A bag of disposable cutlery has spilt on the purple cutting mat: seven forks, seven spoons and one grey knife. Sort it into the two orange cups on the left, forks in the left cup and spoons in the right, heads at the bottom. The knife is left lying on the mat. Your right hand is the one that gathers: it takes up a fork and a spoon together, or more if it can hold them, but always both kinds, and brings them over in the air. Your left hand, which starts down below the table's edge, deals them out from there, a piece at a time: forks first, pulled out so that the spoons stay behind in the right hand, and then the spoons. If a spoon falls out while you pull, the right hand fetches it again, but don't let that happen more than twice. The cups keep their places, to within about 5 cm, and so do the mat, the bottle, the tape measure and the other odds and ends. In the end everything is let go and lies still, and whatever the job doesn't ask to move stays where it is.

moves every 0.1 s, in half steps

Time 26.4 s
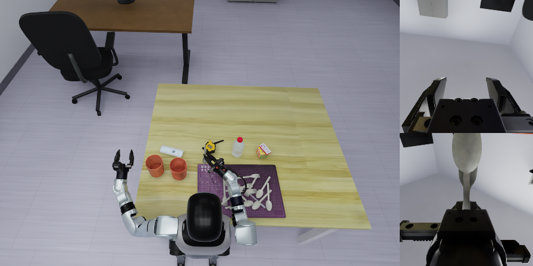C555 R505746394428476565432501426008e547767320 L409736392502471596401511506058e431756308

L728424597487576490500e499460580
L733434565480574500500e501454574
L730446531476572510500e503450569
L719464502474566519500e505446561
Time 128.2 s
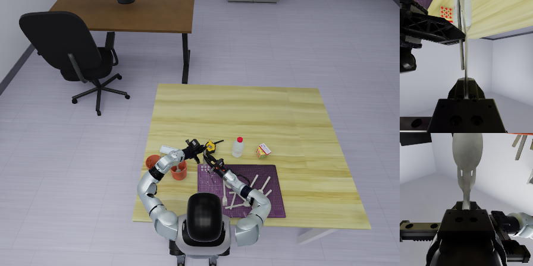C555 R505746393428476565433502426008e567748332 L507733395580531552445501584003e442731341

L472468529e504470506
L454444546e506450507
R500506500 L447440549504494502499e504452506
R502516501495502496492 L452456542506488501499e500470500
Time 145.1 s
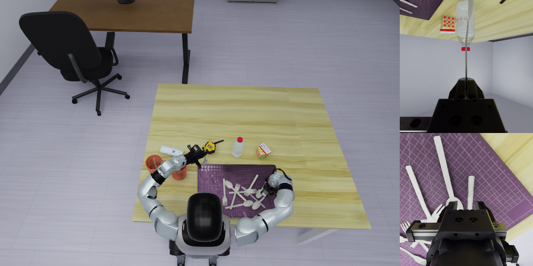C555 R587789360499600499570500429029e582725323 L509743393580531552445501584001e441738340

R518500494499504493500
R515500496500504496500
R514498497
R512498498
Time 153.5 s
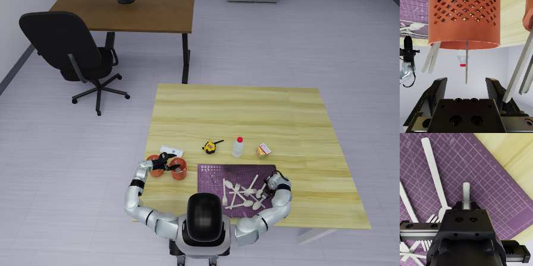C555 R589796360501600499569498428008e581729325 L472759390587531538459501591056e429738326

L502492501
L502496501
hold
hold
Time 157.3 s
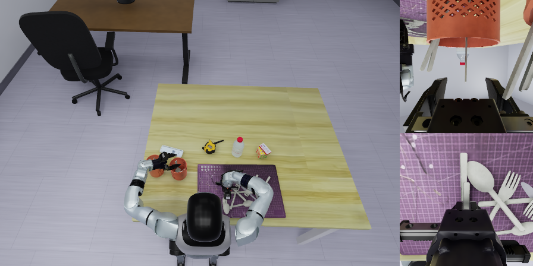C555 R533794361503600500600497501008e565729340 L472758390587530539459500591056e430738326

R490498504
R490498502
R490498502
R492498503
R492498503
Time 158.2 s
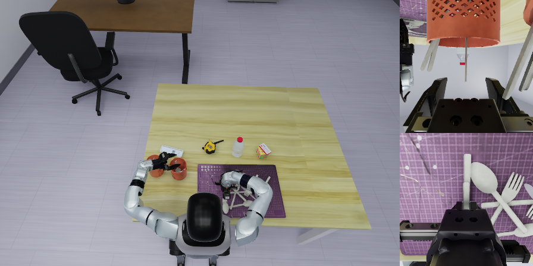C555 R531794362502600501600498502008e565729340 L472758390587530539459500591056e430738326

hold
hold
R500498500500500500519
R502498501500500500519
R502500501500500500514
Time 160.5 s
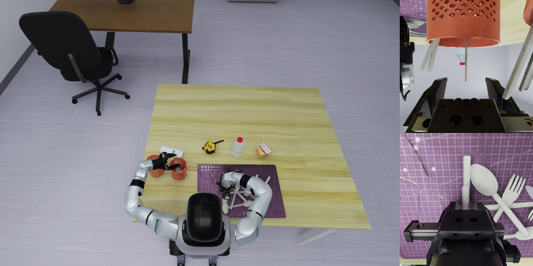C555 R532796362502600501600498501025e564730340 L472758390587530539459500591056e430738326

R500500500498500499474
R500500500498500499474
R504500500499500497486
R506500501501502498492
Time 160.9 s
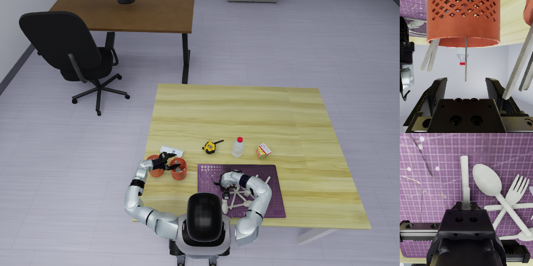C555 R530796362501600501600499502009e564730340 L472758390587530539459500591056e430738326

R506500501501502498492
R504500500501502498492
hold
hold
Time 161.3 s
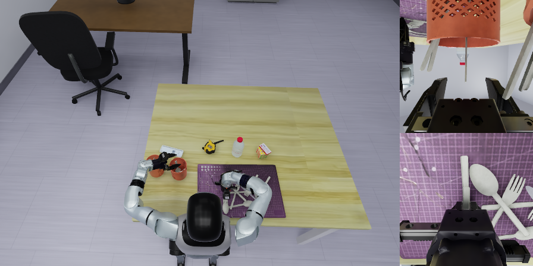C555 R532796362502600501600498501009e564730340 L472758390587530539459500591056e430738326

hold
hold
hold
R498466499
R498430499
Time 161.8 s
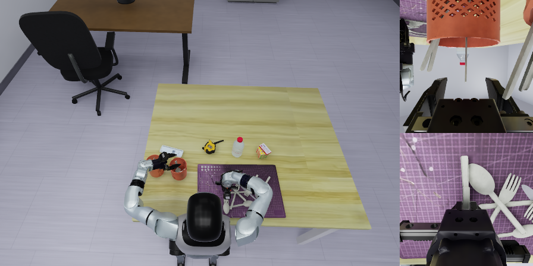C555 R533793362504600502600496500009e565729340 L472758390587530539459500591056e430738326

R492438499
R484468497498496506492
R487490499
R488492502
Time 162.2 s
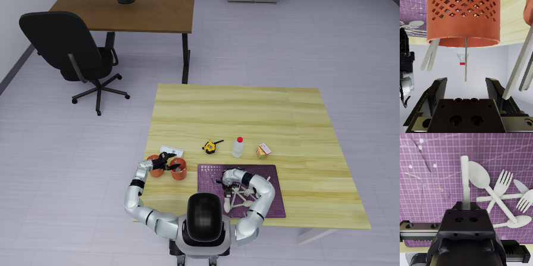C555 R533788362504600500600496501009e566726339 L472758390587530539459500591056e430738326

R488492503
R490492504
R491494505
R494496504
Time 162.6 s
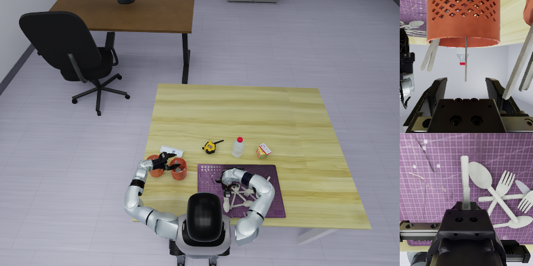C555 R532787362502600501600498501009e566725339 L472758390587530539459500591056e430738326

R497498503
hold
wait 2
R505496524516506498492
R510492548529514497492
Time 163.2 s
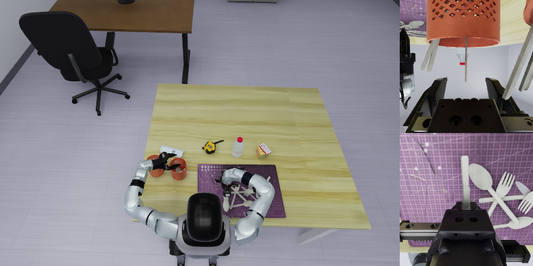C555 R532787364502600504600498499009e566725340 L472758390587530539459500591056e430738326

R514484569543514497492
R513478577544512499492
R512472579546506500492
R510466578547504503492
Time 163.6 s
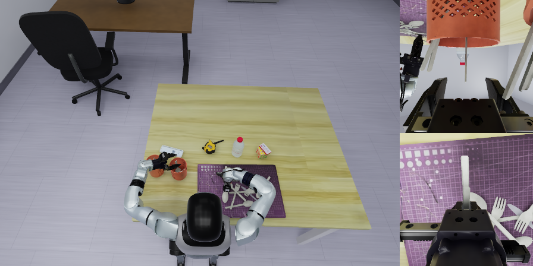C555 R533784376503596528600499493009e567724339 L472758390587530539459500591056e430738326

R508456577549502503492
R501452574549498503492
R496448570548494505492
R493446567548492505492
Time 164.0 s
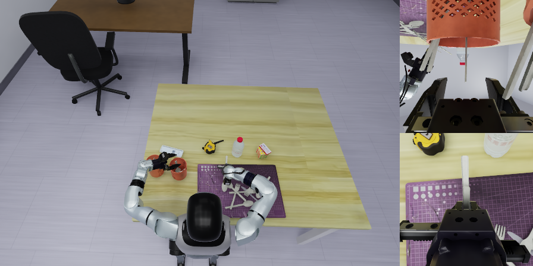C555 R533777388500585552600504494009e568724338 L472758390587530539459500591056e430738326

R489452561548488505492
R485460556547486507492
R483464551545484506492
R480466546543482505492
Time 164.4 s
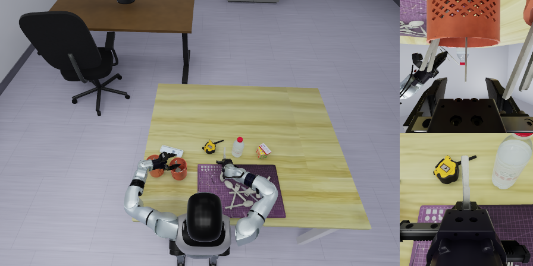C555 R530770397491569572599509504009e568725338 L472758390587530539459500591056e430738326

R475464537543480505492
R472464529541478506492
R467464521539474506492
R463462515539472506492
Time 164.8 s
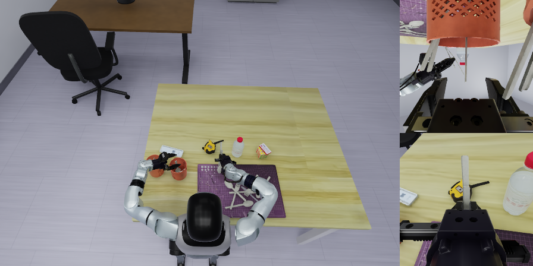C555 R525764403477550584597511519009e569727337 L472758390587530539459500591056e430738326

R460462507539472506492
R458462502536470507492
R453462493536468507492
R453464487534468506492
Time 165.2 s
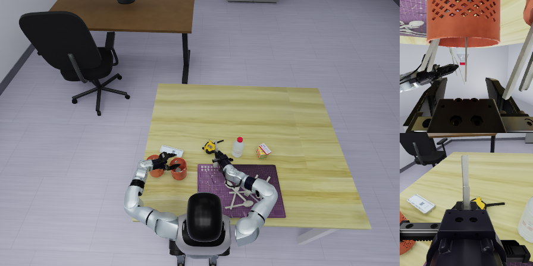C555 R518758403461531587592510538009e569729337 L472758390587530539459500591056e430738326

R454464480534468506492
R453466473533466505492
R453470467531466504492
R459476468524468504492
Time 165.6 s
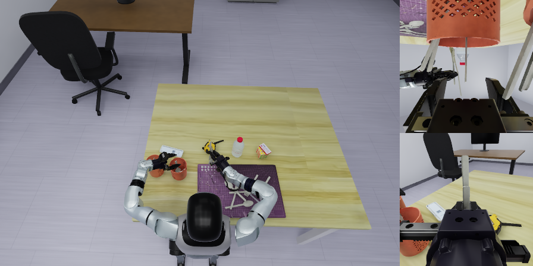C555 R511752400444514582583506556009e570731337 L472758390587530539459500591056e430738326

R466480468520474504492
R473486471516478503492
R480490476514482502492
R482494477511484500492e497494503
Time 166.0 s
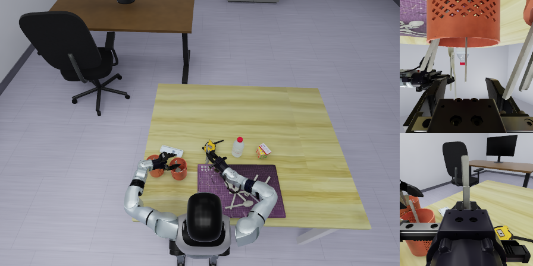C555 R506750396435505575576502565008e570731336 L472758390587530539459500591056e430738326

R484496480508488501492e496492505
R486496481508490501492
R488496482507490503492
R487494484508488501492
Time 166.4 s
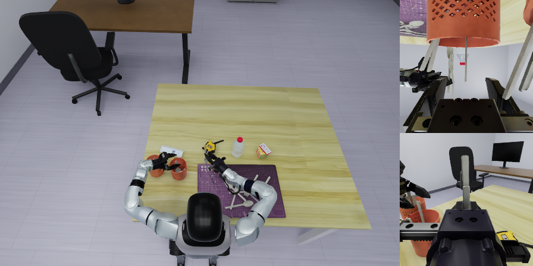C555 R505748394431501572572500569008e569731337 L472758390587530539459500591056e430738326

R488498486506490501492
R493504491
R498504495
R498504495
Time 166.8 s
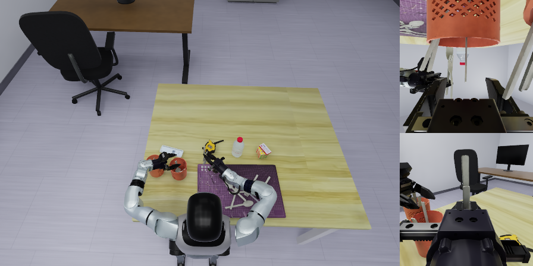C555 R503748393429500570570499571008e569731337 L472758390587530539459500591056e430738326

R498504495
R500504496
R500504496
R500504496
hold
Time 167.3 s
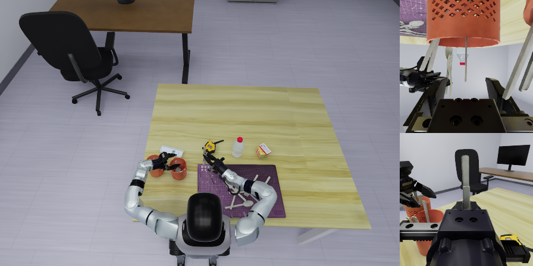C555 R503748392428499569569499572008e569731337 L472758390587530539459500591056e430738326

hold
hold
hold
L505494504e501498503
L516478513500496496500e504496506
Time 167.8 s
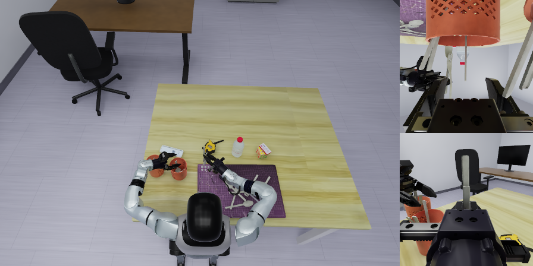C555 R503748392428499569569498572008e569731337 L473757390587530539459500591056e430738327

L534458523500490489500e506494511
L553438529498486484500e509494515
L566426528497484481500e511490520
L574422521496484485500e514488523
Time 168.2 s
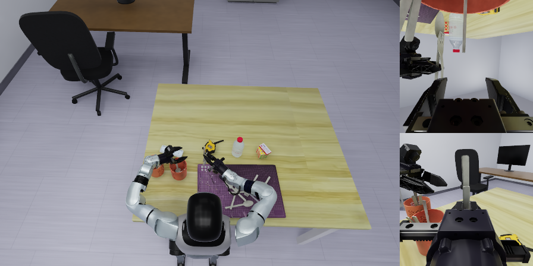C555 R503748392428500569569498572008e569731337 L482746396585523546452503587056e432736330

L576426506493486491500e514486523
L576436491492490499500e516486524
L570446478493492506500e516484524
L561460469497494512500e515484522
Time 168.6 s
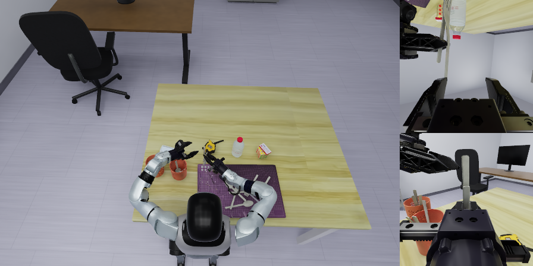C555 R503748392428500569569498572008e569731337 L495735395582524552446505584056e434734334

L546472468500496515500e513486516
L534482471500498515500e512488514
L519490480500500511500e507492509
L509498489e503496503
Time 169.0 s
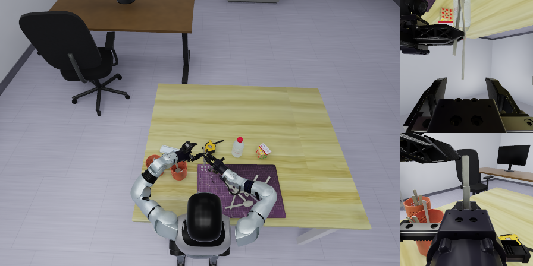C555 R503748392428500569569498572008e569731337 L500732391579530552445501583056e436731337

L504500495
L503498497
hold
hold
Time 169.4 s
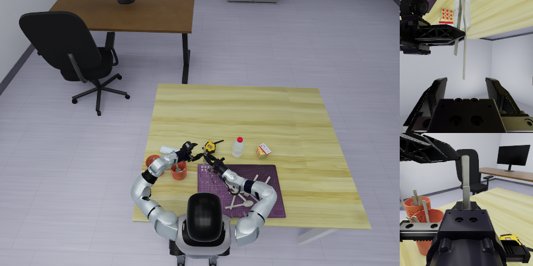C555 R503748392428500569569498572008e569731337 L500731391579531552445501583056e437731337

hold
L514506508e511504509
L537520525e531512524
L544528534e538512529
L522520529e523508516
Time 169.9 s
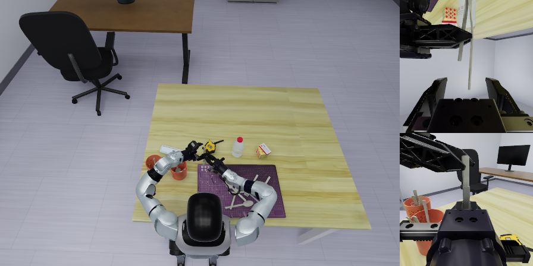C555 R503748392428500569569498572008e569731337 L507734393581530550446502584056e440733340

L501510518503496503500
L496504509
L498502506
hold
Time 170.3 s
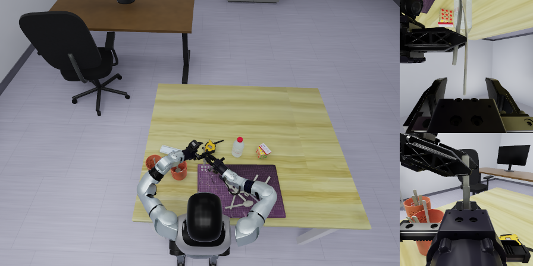C555 R503748392428500569569498572008e569731337 L507735394580531552445501584056e441733341

hold
hold
hold
L500500500500500500460
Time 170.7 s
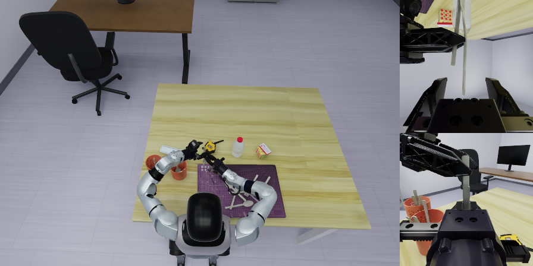C555 R503748392428500569569498572008e569731337 L507735395579531552445500583049e441733341

L500500500500500500460
L501500498500500500460
L500500500500500500477
L500500500500498500493
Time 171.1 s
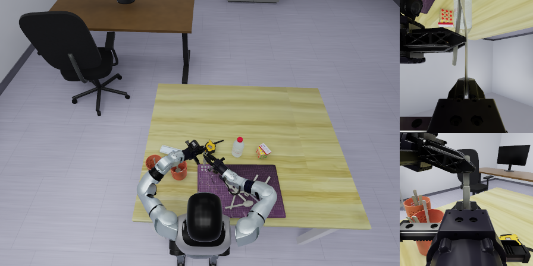C555 R503748392428500569569498572008e569731337 L507735394580531552445500584003e441733341

hold
hold
hold
hold
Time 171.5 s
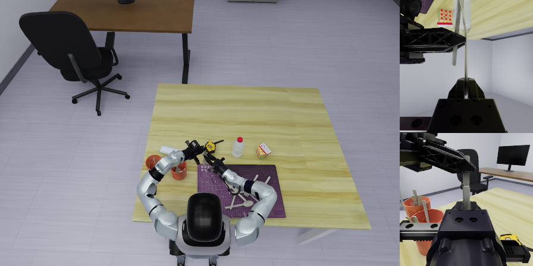C555 R503748392428500570570498572008e569731337 L507735395579531553445500583003e441733341

hold
hold
hold
L492488509e501490503
L472462529e504468506
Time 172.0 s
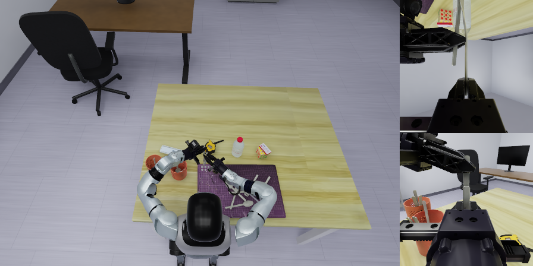C555 R503748392428498569569499572009e569731337 L507734395580532551446501584003e442732341

L452436547e505446509
R501506503 L447432549e504448506
R502518501494502493492 L454450541507490499499e500468500
R503518499494502498492 L474478519504494500499
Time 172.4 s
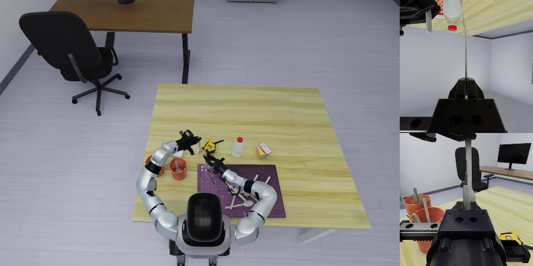C555 R503749392428501569569498572008e569731337 L500725401580530553445501583002e442725342

R499492502 L495502502
R499492502
R497494501
R497494501
